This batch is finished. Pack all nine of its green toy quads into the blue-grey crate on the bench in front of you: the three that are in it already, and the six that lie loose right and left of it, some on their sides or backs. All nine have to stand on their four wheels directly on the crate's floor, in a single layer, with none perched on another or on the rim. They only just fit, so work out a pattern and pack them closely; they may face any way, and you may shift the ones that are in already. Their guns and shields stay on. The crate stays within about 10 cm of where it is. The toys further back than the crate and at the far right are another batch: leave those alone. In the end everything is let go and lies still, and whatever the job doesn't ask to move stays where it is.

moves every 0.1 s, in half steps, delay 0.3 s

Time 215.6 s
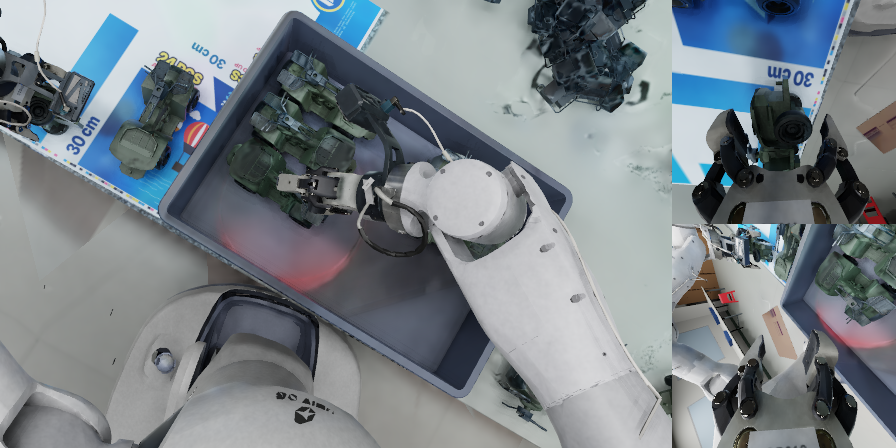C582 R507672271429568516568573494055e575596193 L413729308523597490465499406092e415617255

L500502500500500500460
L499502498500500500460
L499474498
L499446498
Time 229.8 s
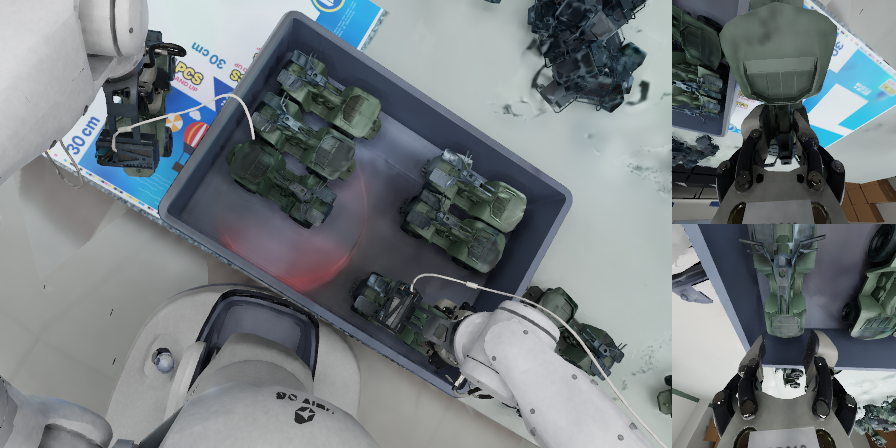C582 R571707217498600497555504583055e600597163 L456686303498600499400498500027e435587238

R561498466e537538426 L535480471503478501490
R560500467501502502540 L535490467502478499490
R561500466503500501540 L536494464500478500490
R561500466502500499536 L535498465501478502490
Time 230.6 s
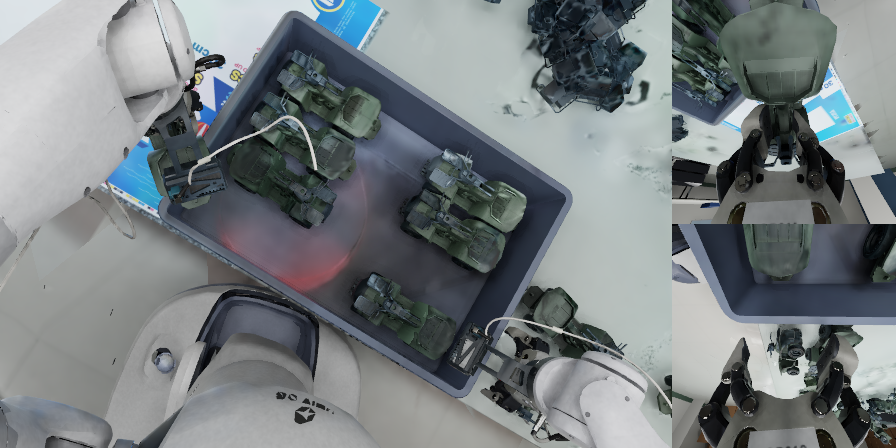C582 R596706203499600498554502584103e609608136 L469681290497600498407497463027e440581229

R562502468503502501500 L535500465501478502490e574482456
R562500468e491524451 L524500471504478505490
R562500468 L525502469502476504490
R564502467503502501500 L531502466501478502490e568496456
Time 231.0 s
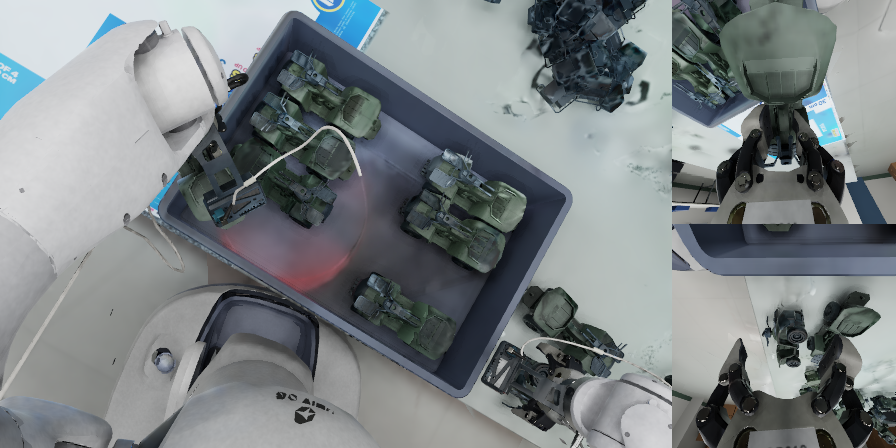C582 R610707196500600498553502585104e608612126 L476682282498600496415496448027e447579224

R562502468 L532502468501478502490e576500450
R566500461501502497500 L526502471502476504490
R570502455 L525502469502476504490
R559504460e479466527 L526502471502480504490
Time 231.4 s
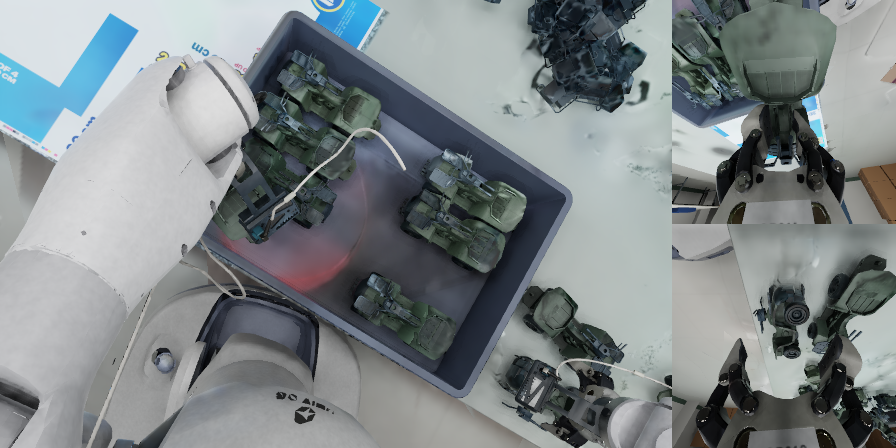C582 R622707191499600501553500585104e605612122 L483683274498600495426496433027e460578216

R539502474e487476525 L516500482503490503490
R532502479 L513500485503492501490
R533502481 L515500484500488500490e507500486
R520500491e499496507 L509500491501494502490e489496500
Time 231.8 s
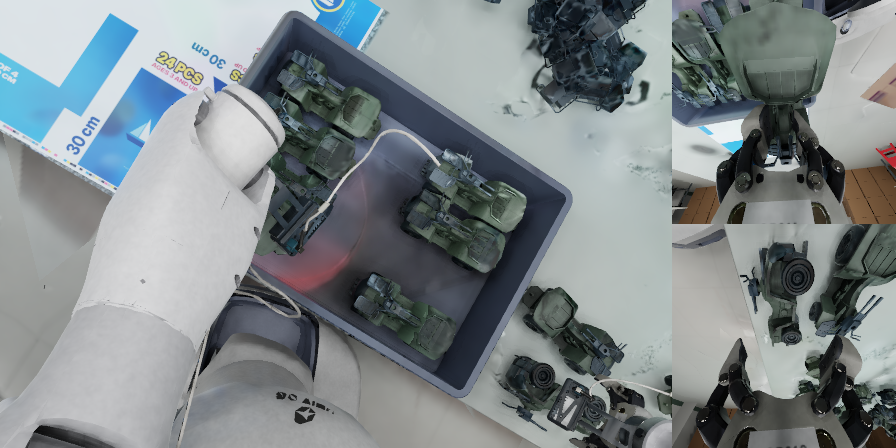C582 R633707184500600501553499585104e599603126 L488684269497600495436494423027e469579209

R516500493e495488513 L512498492500496500490
R521500488 L515498489500494500490
R522500486 L511500491503494501490
R516500491e492484521 L508500494503496501490e492496497
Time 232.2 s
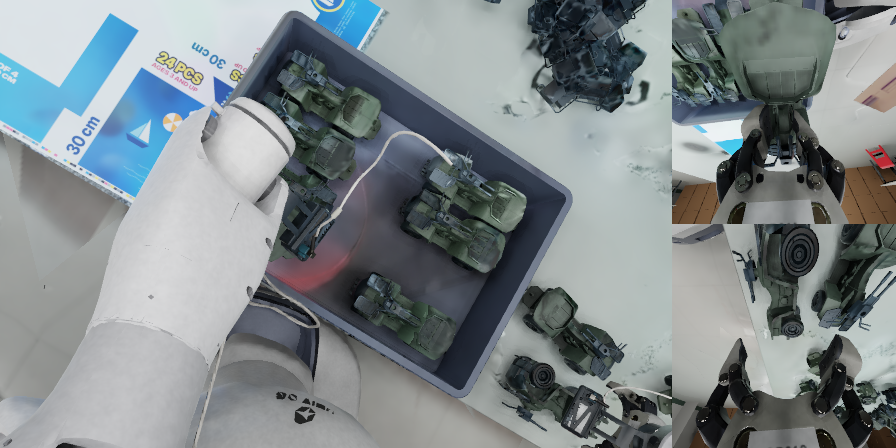C582 R637707182500600501553500585104e599602127 L490685266497600495442494419027e471579206

R513500494e488474532 L506500495500496500490e483494506
R517500488 L511498491499496498490
R515500489 L508500494
R512500492500498500500e490480531 L506500495502496499490e491496500
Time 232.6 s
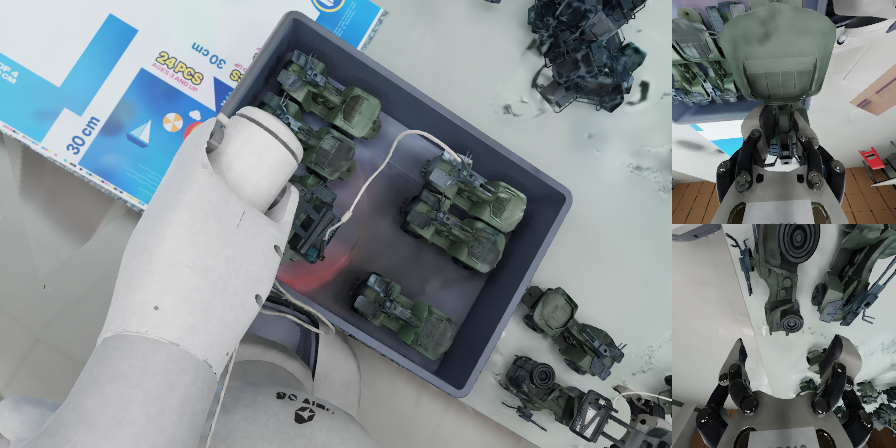C582 R641707180500600501553499585104e598601130 L491685264496600495445494417027e471579205

R509502496e486474542 L506498495e483494506
R509500491 L506498495
R504500494 L504498500
hold
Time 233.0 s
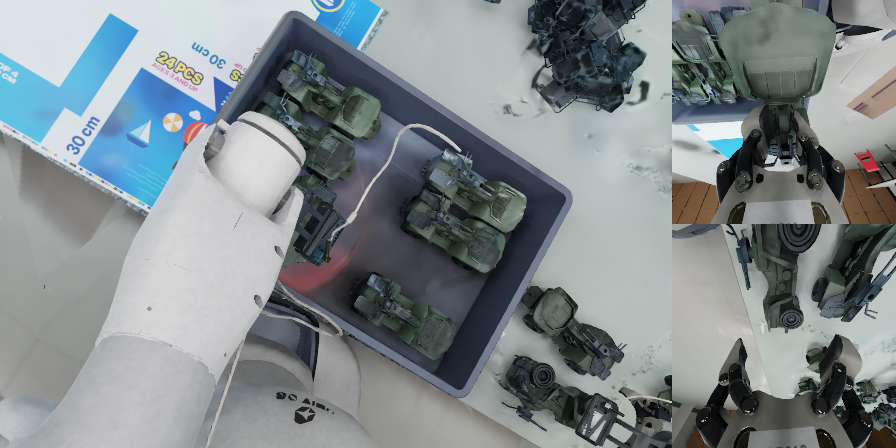C582 R643708179500600501552499585104e597598134 L492685263497600495448494415027e470578205

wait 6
R500528500 L503508501496504502490
R500558500 L503516503494506501490
R493570499499502503500e527508545 L503540501494504501490
R492564497e525506550 L502560499e498512549
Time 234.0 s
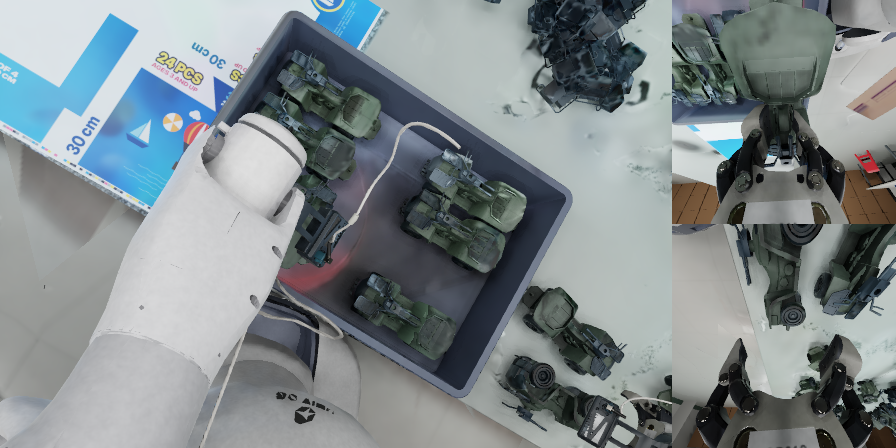C582 R644709179501600501552499585104e598597138 L493685263497600495447494416027e469578207

R496554491 L498572496e498514554
R496550495 L500572489
R497542499 L498572490
R498536501 L495572494e502524554
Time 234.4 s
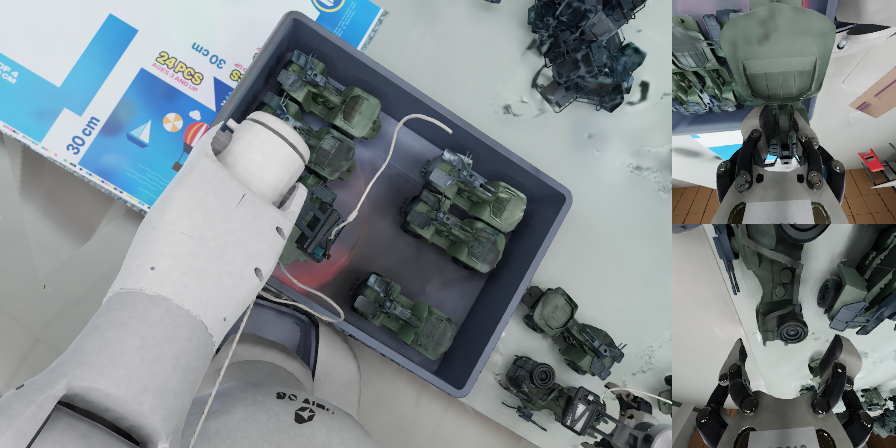C582 R644722178501600501552499585104e603600143 L494695265497600494445493417027e470581215

R499520503500500500460e509506511 L493566494e493524558
R497508503500500500460e500500511 L500562489
R498500501500500500460 L499554492
R498500501502500499460 L497546493e498522538
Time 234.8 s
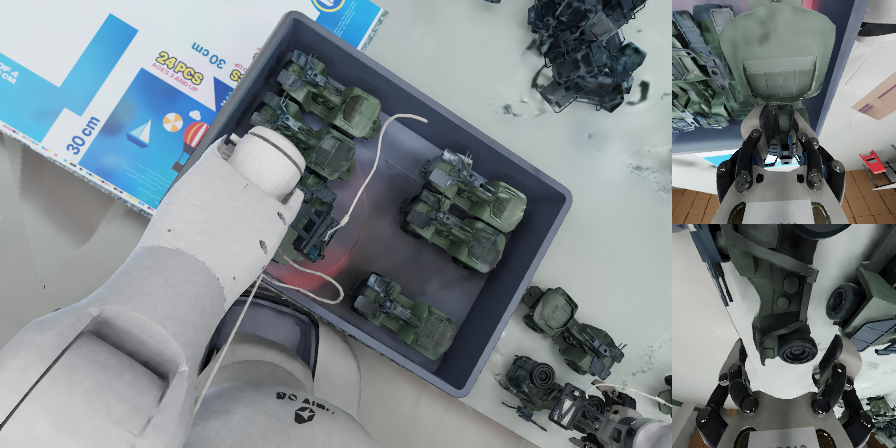C582 R644729178500600500553500585092e607603145 L493709265496600494445493417027e471585225

R498500501502500499460 L497528497e487512530
R498500501500500500460 L502522495
L502524499
L499520498
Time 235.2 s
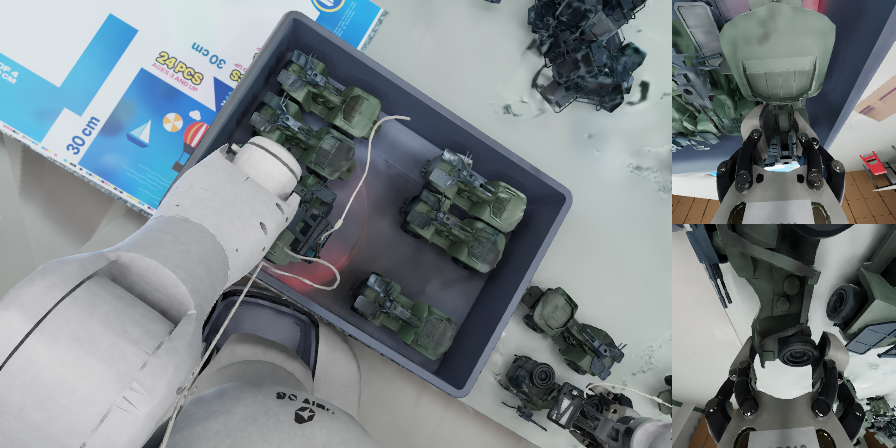C582 R644729178501600500553499585079e607603146 L493718264496600493445492417027e471589232

L497518497e493510519
L497516499e491510519
L503516497
L501510497
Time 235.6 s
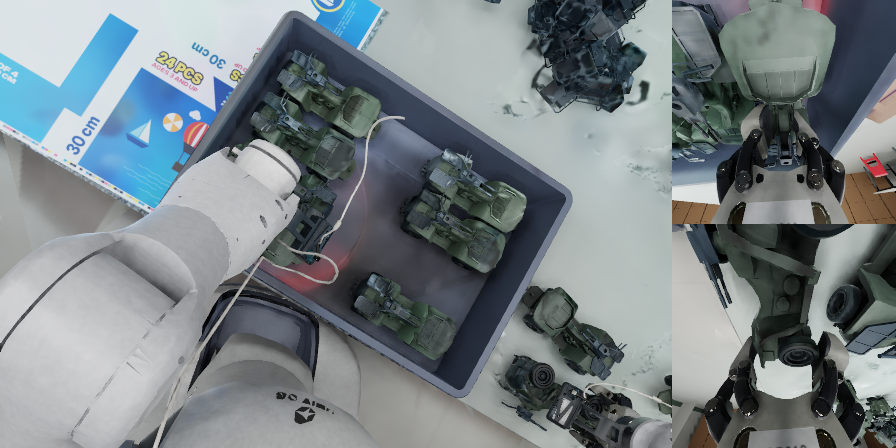C582 R644729178501600500553499585079e607603146 L493721264496600493445492417027e471591235

L499510498
L499514498
L497514499
L497508499500500500516
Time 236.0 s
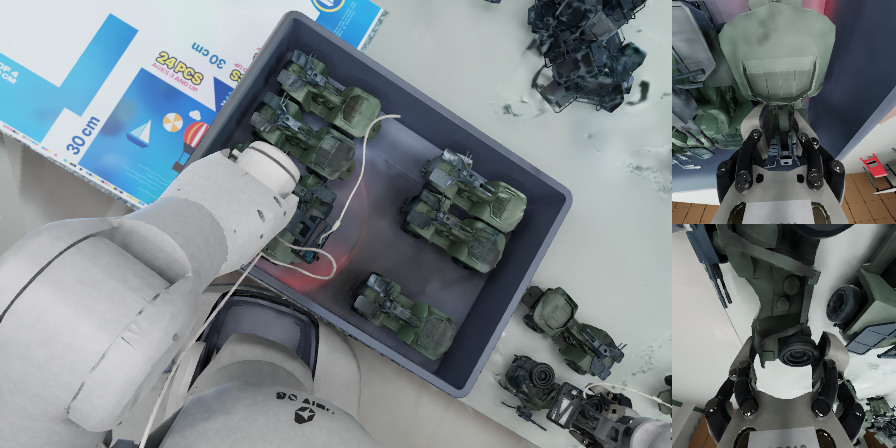C582 R644729178501600500553499585079e607603146 L493724264497600493445492417027e471593237

L498504501500500500516e493502508
L497502499500500500519e493502508
L498502496500500500509
L498502496
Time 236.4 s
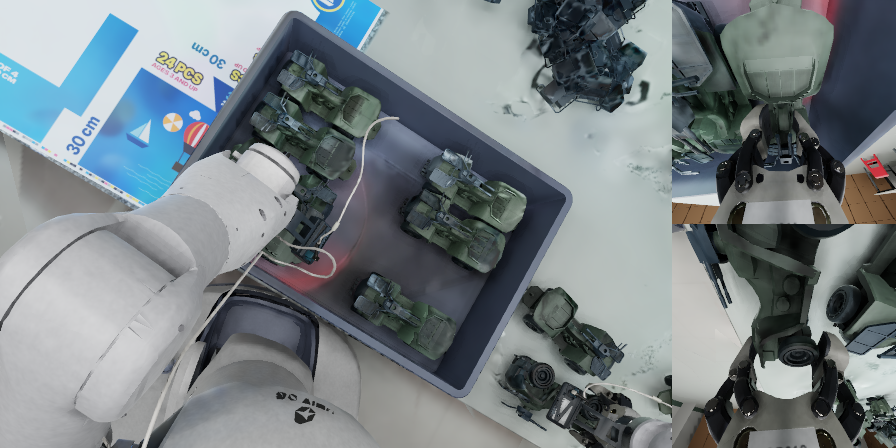C582 R643729178501600500553499585079e607603146 L493725264497600493445492417039e471594238

L498502496
hold
hold
hold
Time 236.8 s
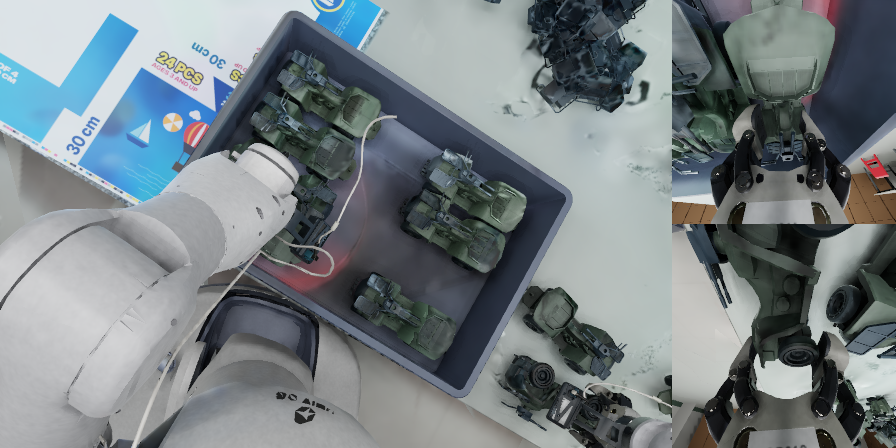C582 R643729178501600500553499585079e605602146 L493725264497600493445492417048e469592238

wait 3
R500472500 L500476500501500497500
R501446502 L500452500503502497500
R502422505503506501490 L506438504512508488500
R498414505503512503490 L511434504521512479500
R489404520506518504490e430450520 L513434499522512477506e424450458
R484396533508520503490e422448537 L516434497522514477506e423458460
R478412538503516501490 L527438497522514475506
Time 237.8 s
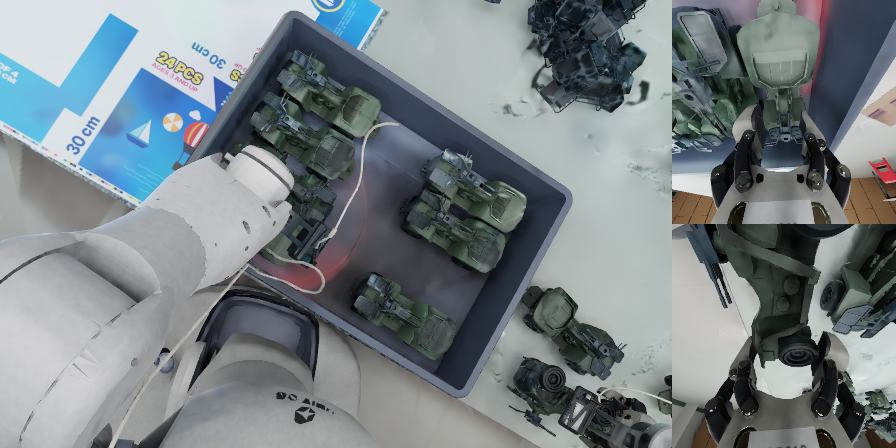C582 R642715179498600501556500583079e598596146 L494715264504600501441504419048e462586232

R472430545503514503490 L531440497522514477500
R468448550503512503490 L538444496522514477500
R469458549503512501490e441478564 L544448496522514477500
R467468548503512501490e440482575 L548454494522514477500
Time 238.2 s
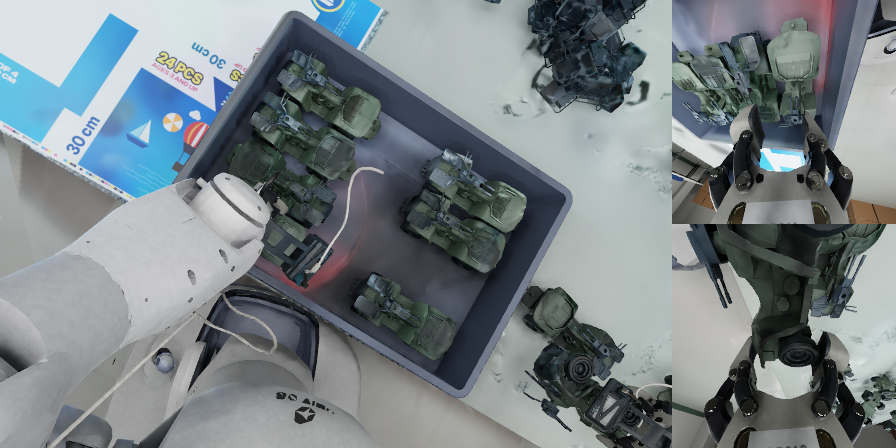C582 R637697187495600506567499574079e585588152 L499703264522596516436527428055e450579224

R466476546501512502490 L550458493522514477500e466496489
R462480548502510504490 L554464493523514479500e473500499
R462482552502510504490 L558468492522514477500
R462484552502512504490e447504563 L559472489522516477500
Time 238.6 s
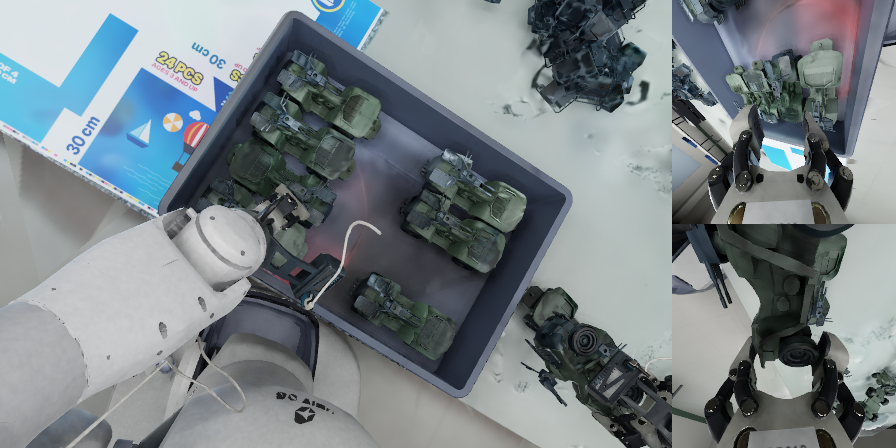C582 R630690198494599510574498567079e574585162 L508693264539587529436549441055e445576218

R462488552501512502490e445508562 L557478490521516479500
R464490551501512502490 L558482492521514479500
R462492552501510502490 L559486491521514479500e528512527
R463492554501510502490 L559490489521514479500e536516532
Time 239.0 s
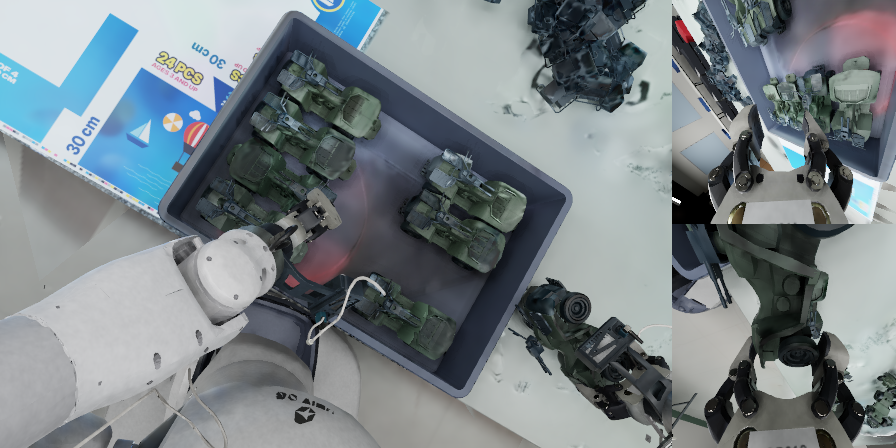C582 R621687210492599513580498560079e565585172 L521687263557573538441568458055e444576219

R461492555502510504490 L560492488519514478500
R455488555503510507490e543486439 L561494490520514480500
R450482569508510507490e510496478 L563492494521514479500
R455484566506508504490 L563492494523514479500
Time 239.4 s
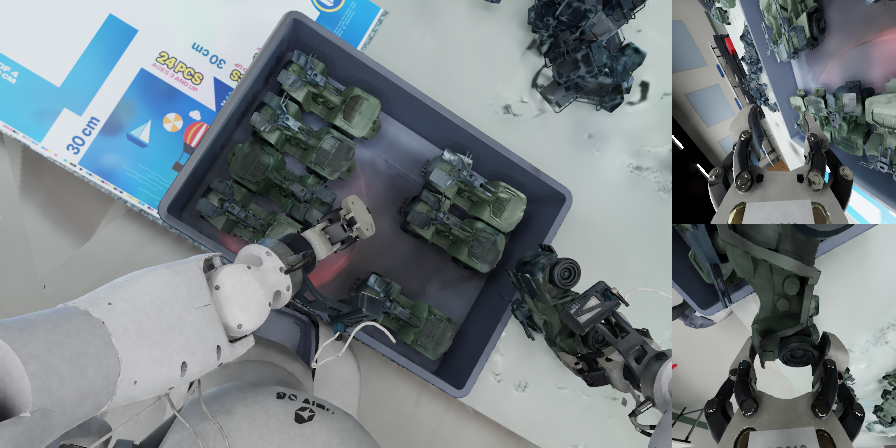C582 R615686219493599514585498553079e559585177 L534683261572555542450583476055e453579223

R462488557503510501490 L563494494521514479500e566536525
R463492554501510502490e476506524 L562496492522514481500e561540527
R464492556503510503490e485504516 L563492494521514479500
R465490553503510503490 L558494493520514480500
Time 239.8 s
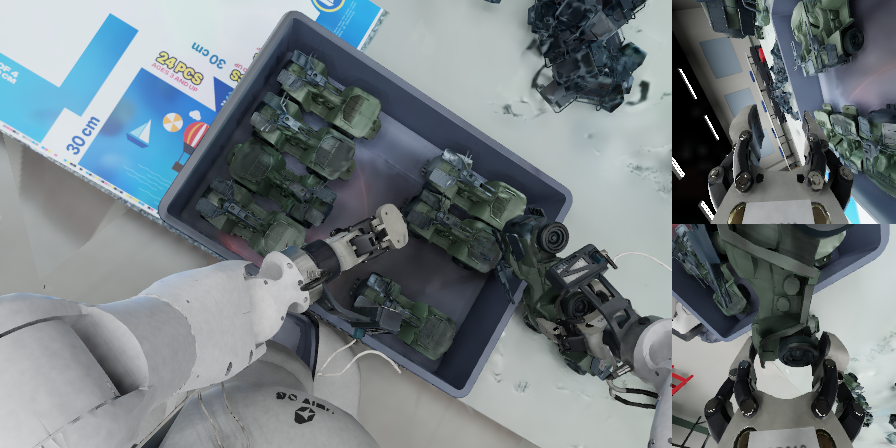C582 R605683232490598520589500545079e560585174 L547681260583536542463593496055e466584227

R471492544503508501490 L547496501517510484500e510550561
R479494536502506499490e513498494 L537496503510506484500
R489496520e537492475 L522498501505502491500
R483492521 L518498501504502494500
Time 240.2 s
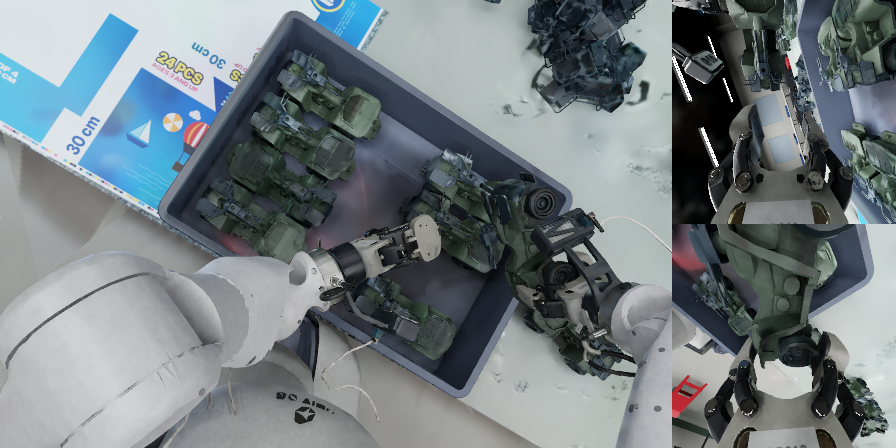C582 R597682243489597522593502538079e556586178 L558679259591517538476596513055e475592233

R486492522503502503490 L522494499507504492500e497524528
R488494521e528496485 L520496500507504492500e494526531
R492496517502504499490e540496477 L515498504504502494500
R488492517 L514498502505502496500
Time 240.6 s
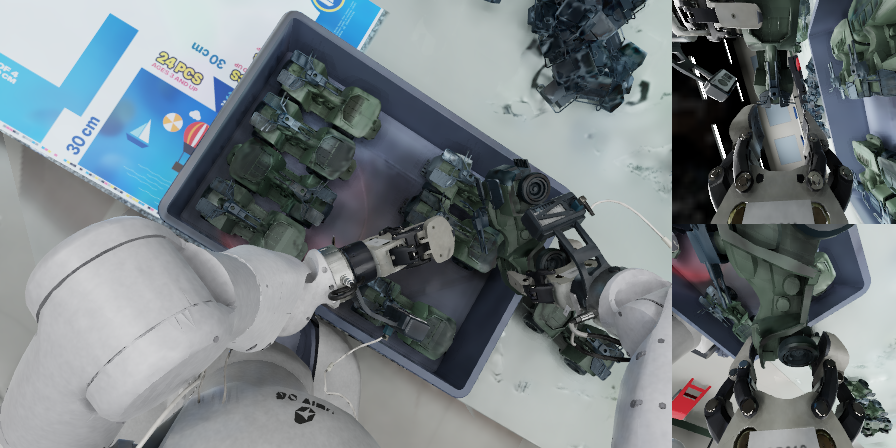C582 R595681247489597523594502535079e559585176 L563678258593510535483597519055e477598239

R490492516 L513496501505502496500e488520527
R495494513503502501490e526500488 L512498501505502496500e478526538
R495494513e531500486 L511496506502500495500
R492494512 L510496502503502497500
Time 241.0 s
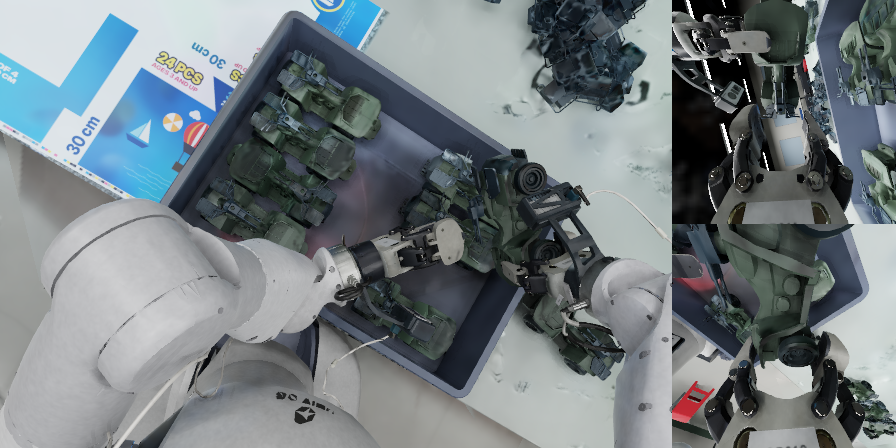C582 R593681249489597524594502534079e564585174 L566678257594506533486596523055e476601242

R495494509 L505496502e487514519
R500496504 Le484512518
R502496504 L499498507
R502496504
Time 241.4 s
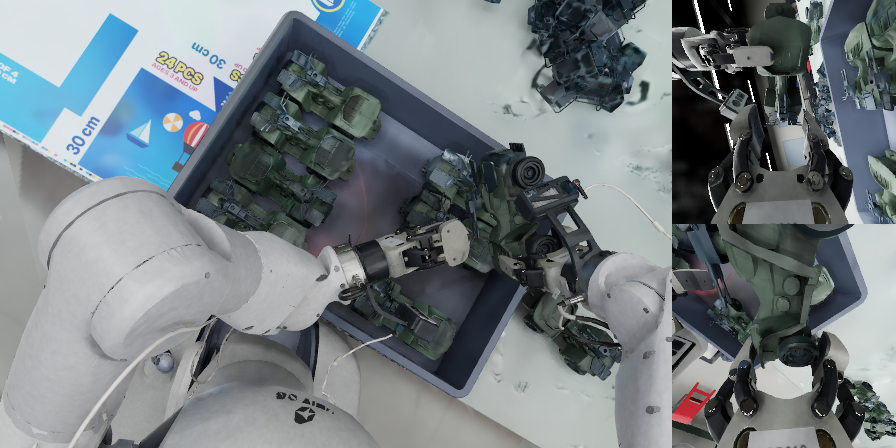C582 R592681251489596524594502533079e567585173 L568677257595503532488596525055e474605246

L501498502
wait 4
L525498511
L547496522500496500500
L556494523e490542531
Re517500490 L555498515e488548536
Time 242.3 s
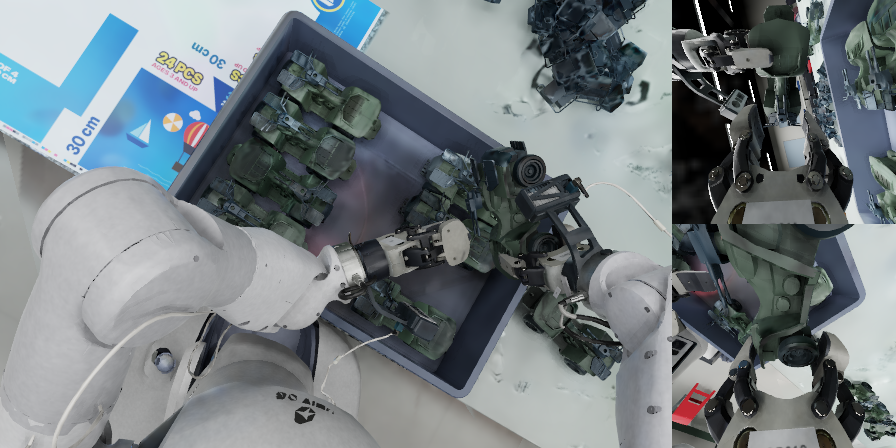C582 R592681251490596524594502533079e567585173 L569677259594503533488596525055e473607249

Re521500488 L544500520
L540500515
L535500510
L532500508e502524510
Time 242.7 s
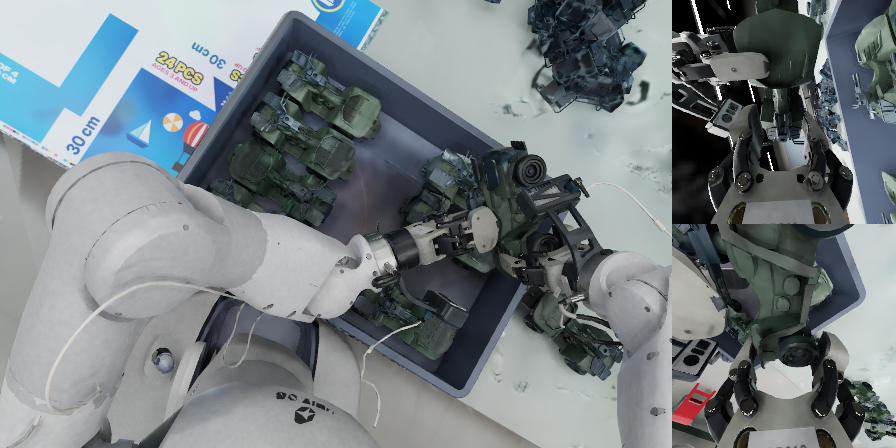C582 R592681251489596525595502533079e568585172 L579677263594503534488596525055e473613253

L519500503500500500460e497520512
L507500501499500498460
R496500500e516500491 L500502500500500500460
R493502499e515502493 L500502500500500500472
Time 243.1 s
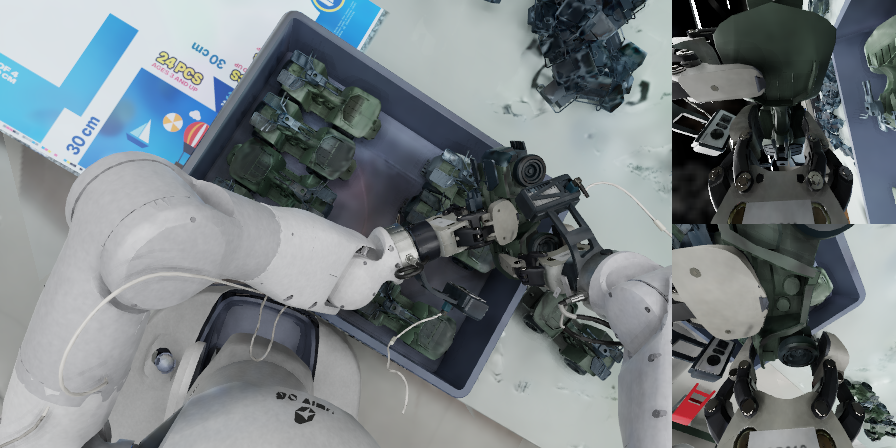C582 R593681251490596524595501532080e569585172 L585677265594502534489596525043e474617254

R493502499 L500502500500500500473
R493502499 L500502500500500500473
R494500501499500503522 L500500500500500500473
R494500501499500503522
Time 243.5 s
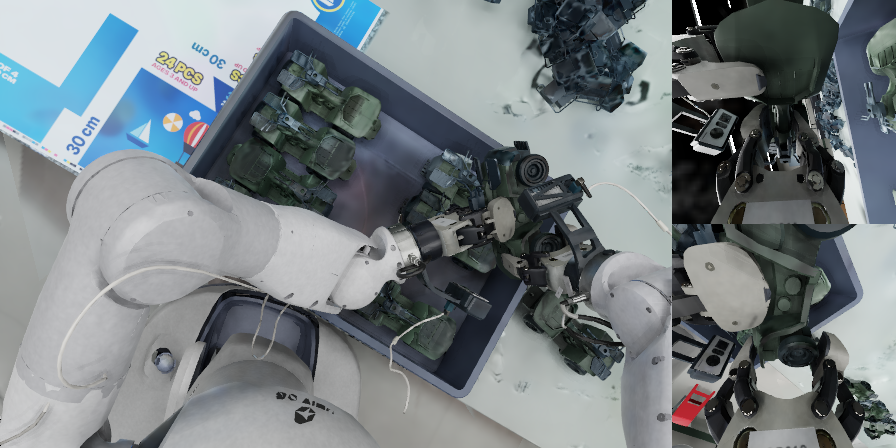C582 R593680251490596525595501532079e570585171 L585677265594502534489596525027e474618255

R498476495501500502524 L486504498498506516490
R510450484499500498509 L472506495499510531490
R516432482499500498507 L463494497501510530490
R520430480498498496500e525498454 L466492493500510529490
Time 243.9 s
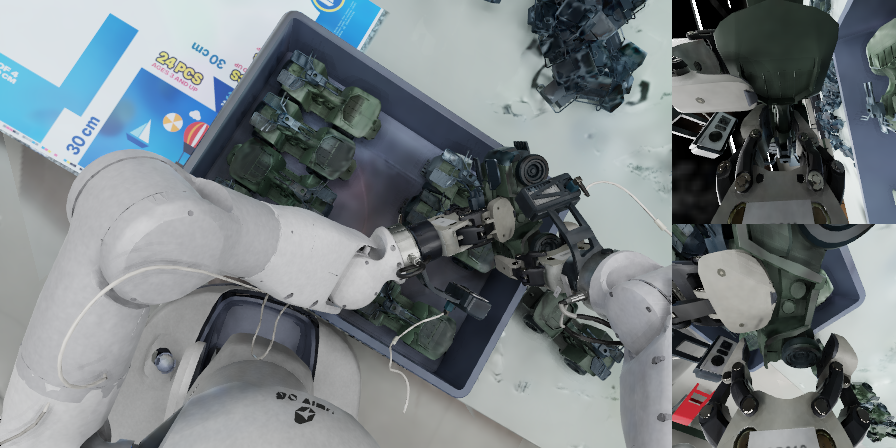C582 R591679250489596524594503533102e571585169 L584679265594508532484596524027e472615254

R516452486e533502461 L478494495499508518490
R525482482499494498500 L479492496500508520490e464474494
R545504464491490495500 L469500494499510531490
R555518457490492493500 L467492495499510531490
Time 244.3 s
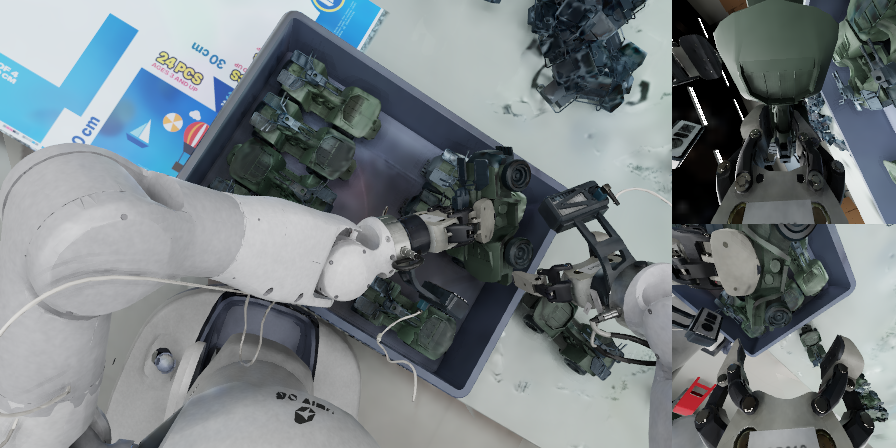C582 R594667247490597523594502534108e573584163 L578679264593527526466591526027e463606253

R553530463490490493500e555516482 L466492493501512530490
R549538463489490494500e566522481 L464496494501512532490
R543540465489490496500 L464496499501510532490
R543544465491488495460 L465494500500510533490
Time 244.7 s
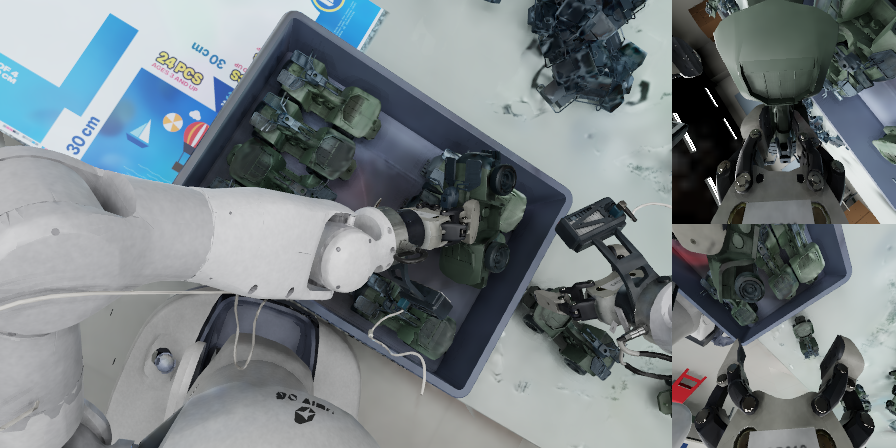C582 R604670239494598516591499542108e579586160 L571682263585550518447580528027e457600250

R546546466490490493460 L465494500500510533490e487478482
R543548465489490494460e557530490 L468494501501510530490e493484484
R543548465489490494479e563536485 L469494499501510530490
R539548469489490496491 L469496499501510532490
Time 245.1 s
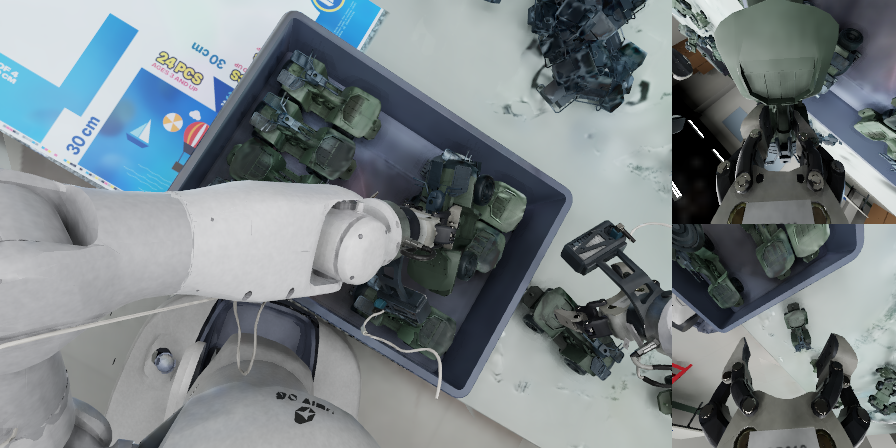C582 R613678233497600510586497550077e589590157 L562683262570571512430563533027e455593245

R541548469489490496500 L467498500501510532490
R542550468489490496500e547534492 L467498500501510532490
R543550465489490494500e550540489 L465500500500512533490
R541550469489488494500 L466500502500512535490e527498486
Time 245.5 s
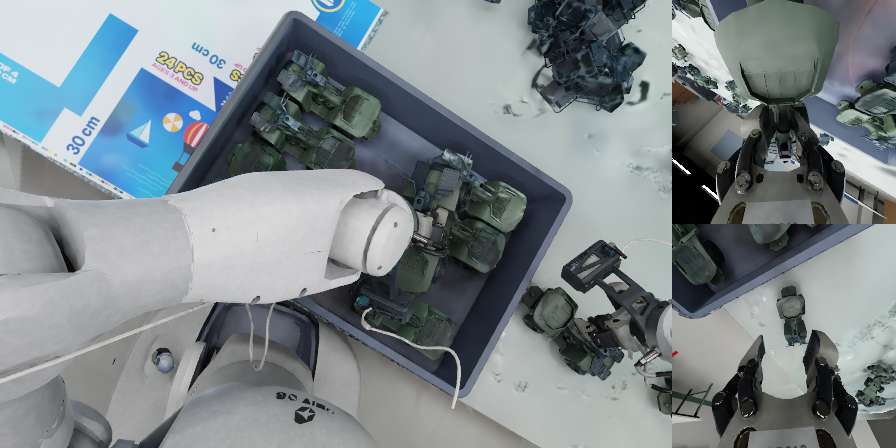C582 R622687226502600502581497558056e599596155 L554684260551586506419545538027e456590241

R541548469489488496500 L466500502502510534490
R537546470491490495500 L474500496500508529490
R534540474493494494500 L477500497500508524490
R525532478492496497500e529530491 L479500503501506522490
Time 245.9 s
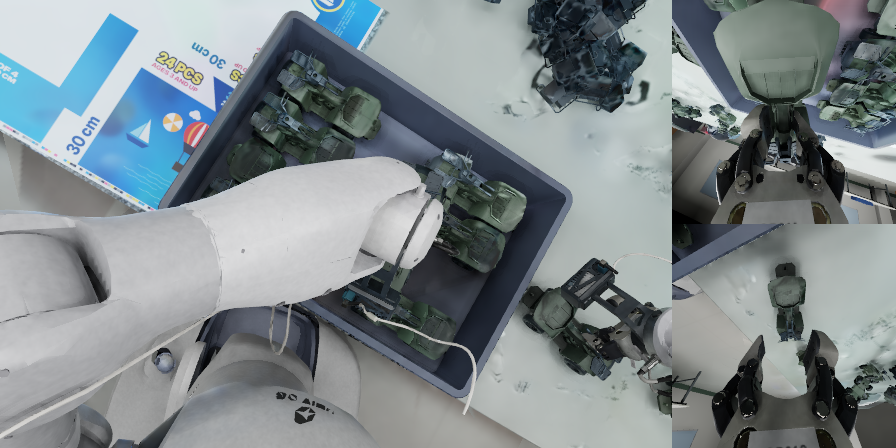C582 R631696220506600495575498566056e606602154 L546685260527596502414524545027e462589237

R515520484e523524492 L488498503501502513490
R514516492497498499500 L492498501501502508490
R517514490497496497500 L487498501500504511490
R515516489 L489500500500504511490
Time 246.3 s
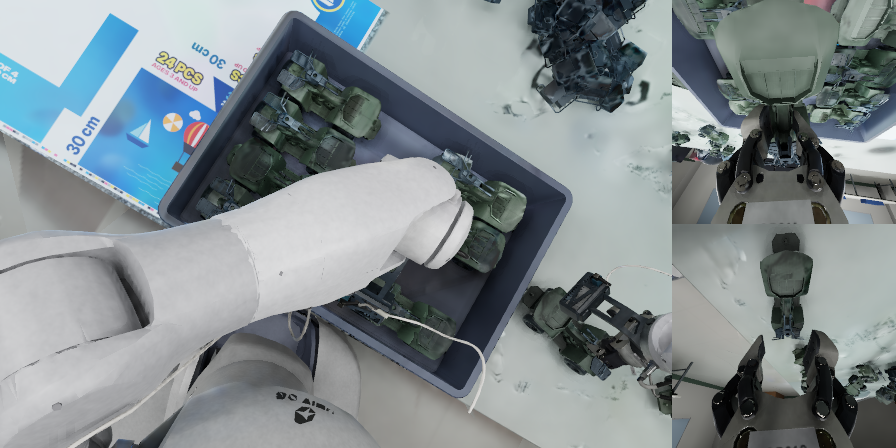C582 R636702216509599491573500569056e611607153 L542685259513599501413511549027e467589234

R513514490497498499500 L492500501501502508490
R511514491 L492500501501502506490
R511512491497500499500 L492498501501502506490
R511512491497498497500 L494498501501502506490
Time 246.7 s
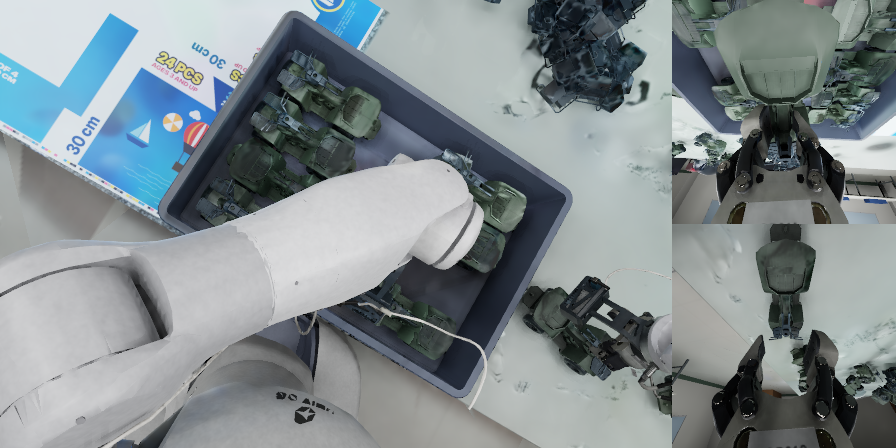C582 R639704214511599490570500571056e613609152 L540685259506600500414505551027e469589233

R511512491 L494498501501502506490
R507512492 L494500501
R504508494 L498498501
R503504497
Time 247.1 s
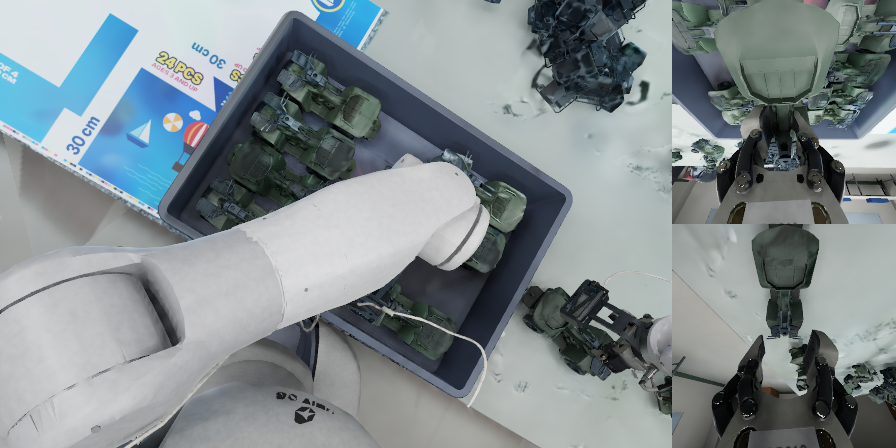C582 R641706213512599489569499572056e614610152 L538685259501600500415501552027e471589232

R503504497
R503504497
R503504497
R503502497
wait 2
